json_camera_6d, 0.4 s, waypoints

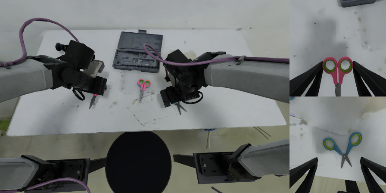R 134 12 541, -2 34 94, 96 -27 11, 89. L -205 -42 544, 6 8 100, 98 21 -7, 62. Camera 548, 2 -40 -92
{"right": {"position": [0.134, 0.012, 0.541], "rotation": [-0.289, -0.904, 0.316, 0.957, -0.266, 0.114], "gripper": 0.089}, "left": {"position": [-0.205, -0.042, 0.544], "rotation": [0.213, -0.975, 0.069, 0.975, 0.208, -0.072], "gripper": 0.062}}

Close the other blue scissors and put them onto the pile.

{"right": {"position": [0.154, 0.024, 0.537], "rotation": [-0.374, -0.863, 0.339, 0.927, -0.338, 0.161], "gripper": 0.090}, "left": {"position": [-0.205, -0.043, 0.543], "rotation": [0.213, -0.975, 0.069, 0.975, 0.208, -0.072], "gripper": 0.021}}
